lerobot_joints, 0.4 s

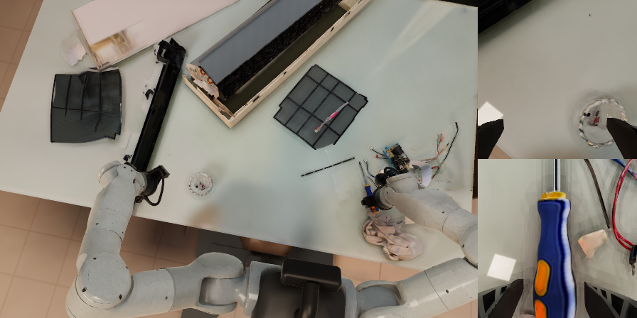R joints -138 46 99 -110 127 36 -11, 337 -299 27, 0 0 -100, 37 -93 1, 46. L joints 73 43 -38 -111 -174 41 23, 243 467 159, 21 -15 -97, 76 -60 26, 79. Camera 87 158 1306, 25 5 -97, 18 -98 0
{"right_j1.pos": -138.5, "right_j2.pos": 46.1, "right_j3.pos": 99.4, "right_j4.pos": -109.9, "right_j5.pos": 126.5, "right_j6.pos": 35.7, "right_j7.pos": -10.7, "right_grip.pos": 58, "left_j1.pos": 72.7, "left_j2.pos": 42.8, "left_j3.pos": -37.7, "left_j4.pos": -111.1, "left_j5.pos": -174.1, "left_j6.pos": 40.8, "left_j7.pos": 23.0, "left_grip.pos": 99}

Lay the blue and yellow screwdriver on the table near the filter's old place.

{"right_j1.pos": -140.9, "right_j2.pos": 46.4, "right_j3.pos": 100.1, "right_j4.pos": -108.8, "right_j5.pos": 126.6, "right_j6.pos": 34.8, "right_j7.pos": -10.8, "right_grip.pos": 0, "left_j1.pos": 72.7, "left_j2.pos": 42.8, "left_j3.pos": -37.7, "left_j4.pos": -111.1, "left_j5.pos": -174.1, "left_j6.pos": 40.8, "left_j7.pos": 23.0, "left_grip.pos": 100}
